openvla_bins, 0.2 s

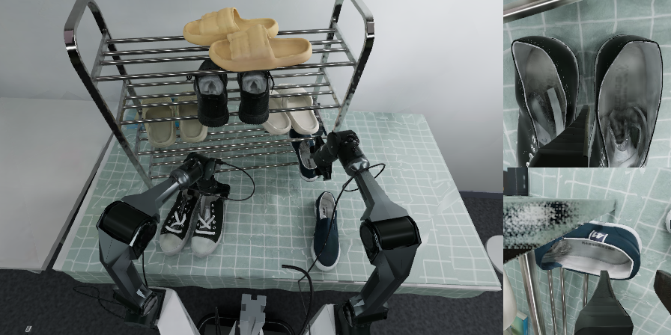R 215 -11 907, -9 27 96, 16 95 -25, 48. L -140 99 932, 0 49 87, 99 12 -7, 84. Camera 907, 3 -57 -82

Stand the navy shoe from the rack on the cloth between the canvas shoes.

128 128 128 128 128 128 129 127 123 114 134 129 128 228
